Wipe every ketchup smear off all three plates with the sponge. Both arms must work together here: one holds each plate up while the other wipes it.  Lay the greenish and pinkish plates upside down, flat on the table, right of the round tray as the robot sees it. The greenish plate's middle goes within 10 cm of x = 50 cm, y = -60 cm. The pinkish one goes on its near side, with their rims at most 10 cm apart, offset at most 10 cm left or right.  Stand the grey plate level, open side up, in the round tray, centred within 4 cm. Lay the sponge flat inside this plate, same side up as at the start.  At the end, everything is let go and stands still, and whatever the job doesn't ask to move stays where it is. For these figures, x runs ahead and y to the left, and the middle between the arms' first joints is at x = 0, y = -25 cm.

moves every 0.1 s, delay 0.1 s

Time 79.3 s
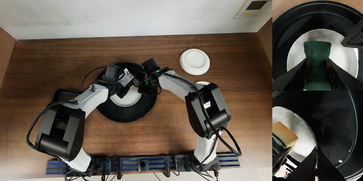C570 R508698320463593502593537492003 L487692326530588537574503433045

R500503499500500499520 L496523485493501502490
R500502499500500499514 L496520486494501502490
L498512491496501501490
L499504496
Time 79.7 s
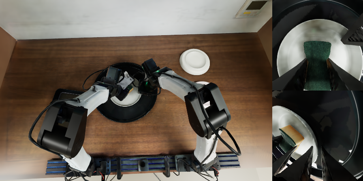C570 R507698320463593502593537492022 L486697323529590532574500433045

R501501499 L499503498
R501499499500500499512 L500502498
R501497500500500499512 L500502498
R503485499500501499506 L500502499499499501518
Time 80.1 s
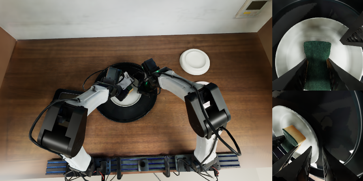C570 R506698320462592502592538493033 L486697323529590532574500432044

R505474500 L500502499499499501518
R504460501 L500499499499499501521
R500445508504501501500 L500496500500500500510
R503434513508501503515 L500484500500500500505
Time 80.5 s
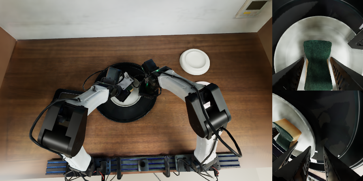C570 R509696315467594494594532490033 L485698322529590531574500432068

R509431513510501505515 L500471500
R519437509510501504527 L501456504
R526442506509500504520 L503443512507499499500
R529447505508500503526 L498433515511499498505
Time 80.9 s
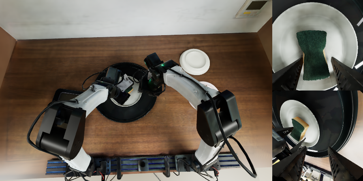C570 R513681314467594496594533489067 L484695316527594522573495432070

R528449504508499503517 L491430510512499497505
R517460506508498504508 L484437503510499498508
R508468509509498504500 L483445502510500498506
R502475509508498504500 L487452502510501498500
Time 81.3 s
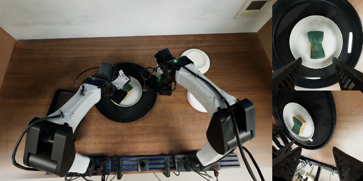C570 R520674312467594497594532489083 L479681314526593524575496434080

R501476508507499504500 L490458503509502498500
R501476508507500504500 L495466505509502498500
R501476508507500504500 L496468507509501498500
R500479508506500504500 L496469506508501498500
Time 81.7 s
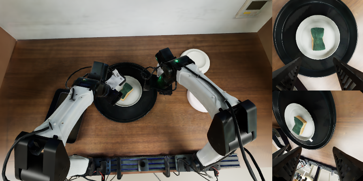C570 R521673313467594498594533490083 L475676312527593525574497433080

R500486505503500502500 L495469505508501498500
R500496502 L496469507509501498500
L497469507509501498500
L497470506508501498500
